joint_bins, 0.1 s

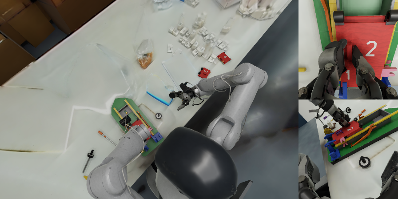R joints 69 -32 -125 -112 -30 -40 -67, 291 -267 198, 39 91 -12, 82 -40 -40, 119. L joints -43 -92 48 -109 -98 34 2, 358 15 96, 26 -4 -96, -14 -99 0, 8. Camera 209 44 1186, 20 -22 -95, -74 -68 0

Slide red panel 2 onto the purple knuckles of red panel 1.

128 128 128 128 128 128 128 254 128 128 128 128 128 128 128 12
